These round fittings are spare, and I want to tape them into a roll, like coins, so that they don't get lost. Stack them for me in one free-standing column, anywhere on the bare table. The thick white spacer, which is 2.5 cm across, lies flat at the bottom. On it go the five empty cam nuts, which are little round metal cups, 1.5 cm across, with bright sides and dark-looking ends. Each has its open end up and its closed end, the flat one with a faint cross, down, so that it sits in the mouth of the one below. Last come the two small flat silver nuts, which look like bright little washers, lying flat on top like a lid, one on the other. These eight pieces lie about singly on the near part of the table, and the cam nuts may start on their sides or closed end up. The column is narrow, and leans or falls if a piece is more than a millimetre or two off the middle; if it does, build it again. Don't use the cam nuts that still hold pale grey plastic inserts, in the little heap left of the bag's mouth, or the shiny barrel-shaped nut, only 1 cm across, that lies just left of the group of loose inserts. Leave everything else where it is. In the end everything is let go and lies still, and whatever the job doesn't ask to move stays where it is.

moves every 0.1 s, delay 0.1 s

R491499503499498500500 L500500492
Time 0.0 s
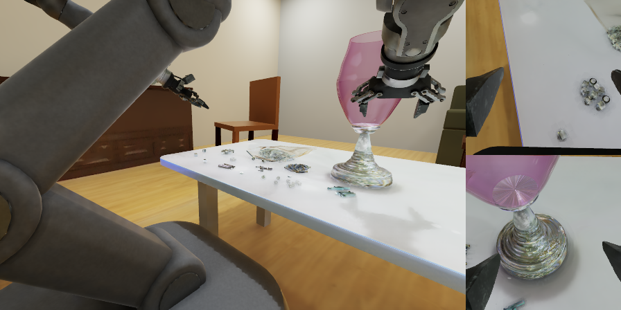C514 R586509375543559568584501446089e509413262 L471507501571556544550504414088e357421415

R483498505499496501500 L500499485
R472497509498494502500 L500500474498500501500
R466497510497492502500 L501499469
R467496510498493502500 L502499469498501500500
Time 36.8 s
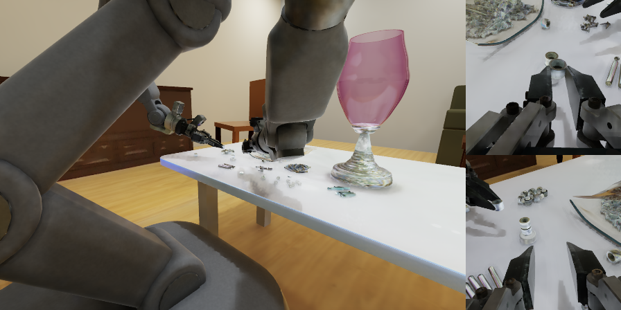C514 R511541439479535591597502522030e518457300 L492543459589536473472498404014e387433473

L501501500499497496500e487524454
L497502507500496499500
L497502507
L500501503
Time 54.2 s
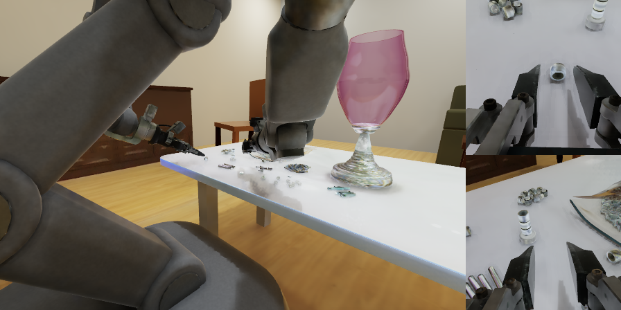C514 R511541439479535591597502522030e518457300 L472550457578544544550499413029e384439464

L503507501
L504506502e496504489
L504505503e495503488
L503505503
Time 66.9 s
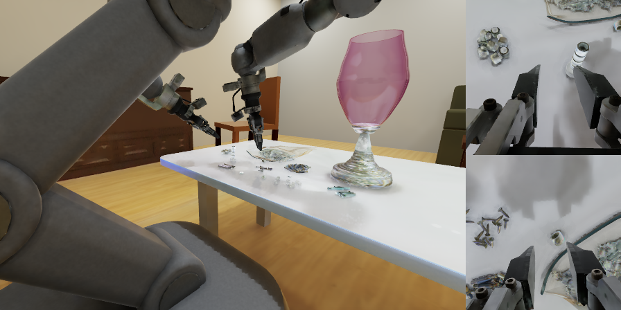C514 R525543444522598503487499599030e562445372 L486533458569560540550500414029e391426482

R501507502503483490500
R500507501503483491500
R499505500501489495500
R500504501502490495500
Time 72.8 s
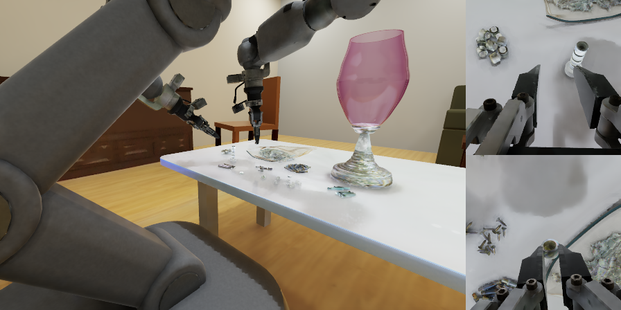C514 R522537447509600499503501600014e562446371 L486533458569560540550500414029e390426481

R496488500502517511500
R496488500502517511500
R495489500503516511500e505503481
R495490501503516511500e504504478
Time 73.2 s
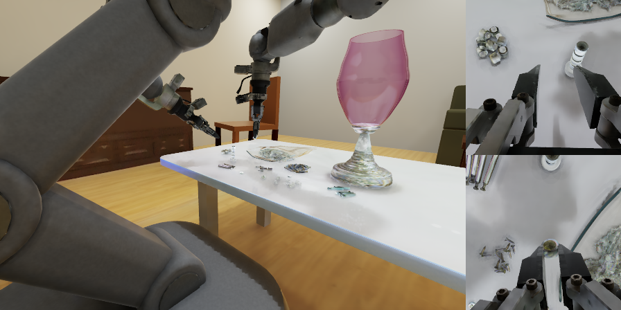C514 R519532447493600501527501596014e562448364 L486533458569560540550500414029e390426481

R497492499504515510500
R495492500505515511500
R493494497505515512500
R494495499506515512500
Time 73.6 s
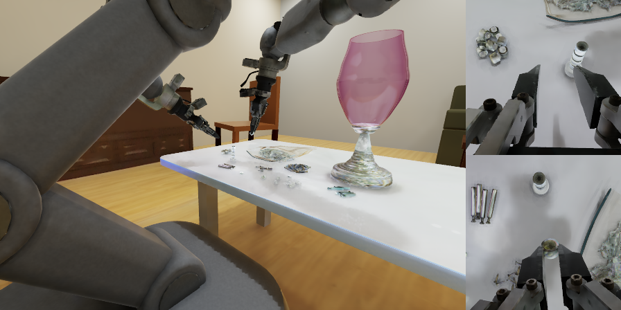C514 R516529448478597511547500588014e561451353 L486533458569560540550500414029e390426481

R493497498506515512500
R493499497507515511500
R493501497508514511500e466518457
R492503496509512512500e460518457
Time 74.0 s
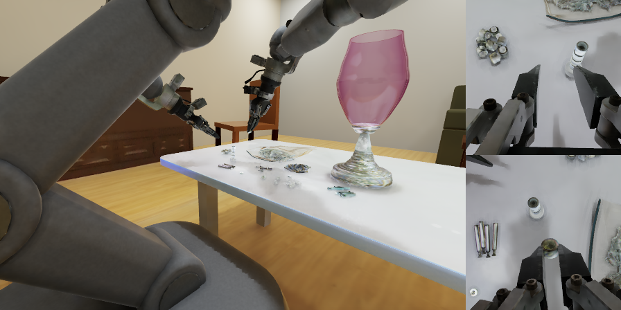C514 R513527449467591527564501577014e553456339 L486533458569560540550500414029e390426481

R491506497510512513500
R490508497511512513500
R491511496511511512500
R492515494511510511500
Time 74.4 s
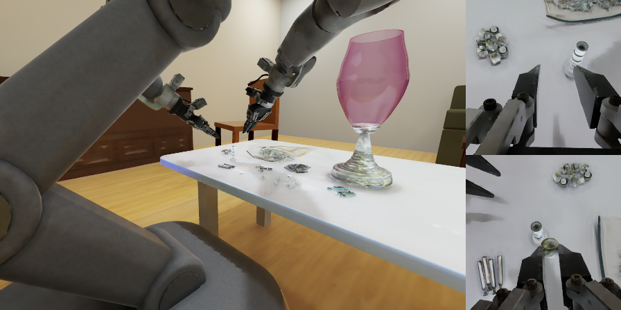C514 R509528450458577547576501566014e538461324 L486533458569560540550500414029e390426481

R492516495511510510500
R492516495510509509500
R494511495506506507500
R496509496505505505500
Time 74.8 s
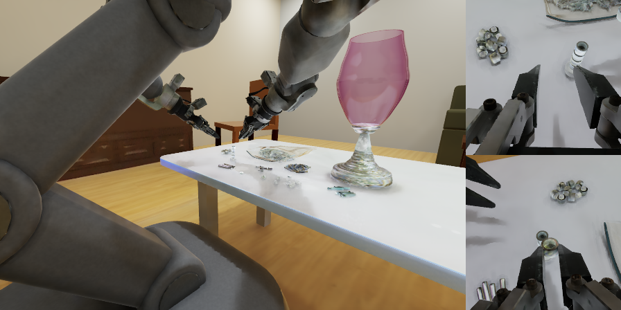C514 R506533449455562564583502556014e527462314 L486533458569560540550500414029e390426481

R498506500507505504500
R495508498506505505500
R496508498505505505500
R498505499503503503500
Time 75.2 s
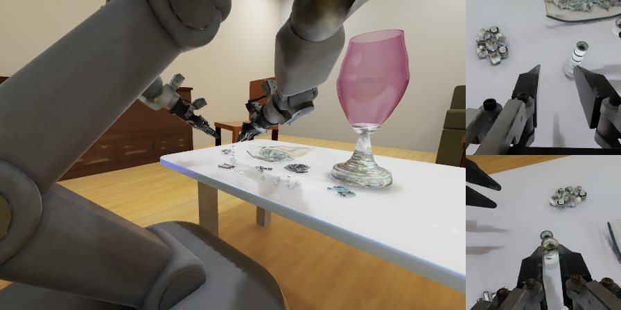C514 R504535449456553573586502550014e522462311 L486533458569560540550500414029e390426481

R499505498504502502500
R498504501506504503500
R498506498503503502500
R499503498
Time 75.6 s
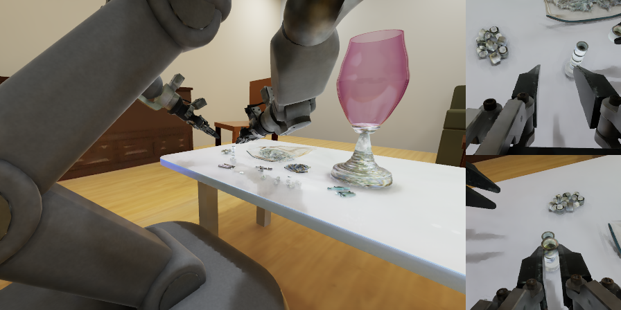C514 R503537449458547578588502547014e519462311 L486533458569560540550500414029e390426481

R502499501
R502499501
R502499501
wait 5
R496501507
R494502512
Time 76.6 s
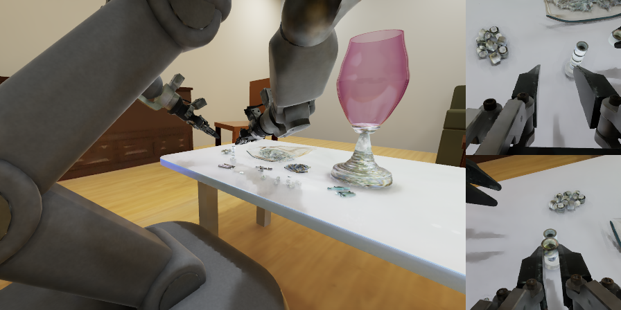C514 R503538449458546578589502546014e518462311 L486533458569560540550500414029e390426481

R493501512
R494501509
R494502508
R494502507
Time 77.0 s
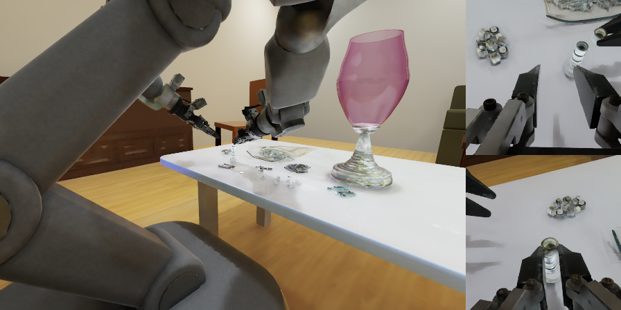C514 R501538454458546578589502546014e517464314 L486533458569560540550500414029e390426481

R495502506e507501505
R496502506e508501505
R497503502
R498503499
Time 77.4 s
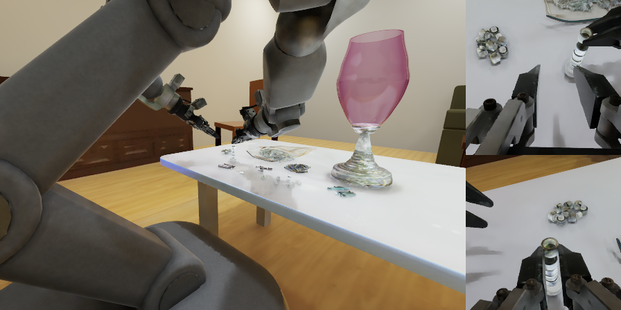C514 R500538457458546579589502546014e519464316 L486533458569560540550500414029e390426481

R499504499
R499504499
R498503500
R498502500e507499501
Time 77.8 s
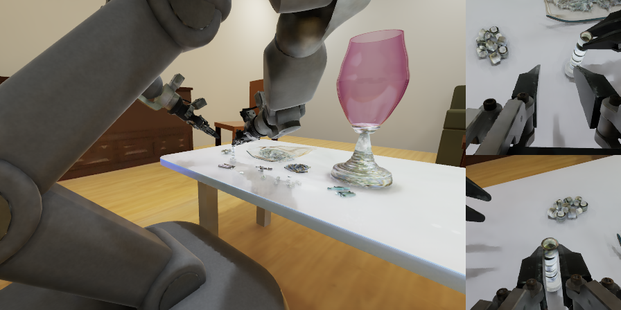C514 R500539456458546578589502546014e519464317 L486533458569560540550500414029e390426481

R498501500e508499500
R499502498
R499502498
R499501499
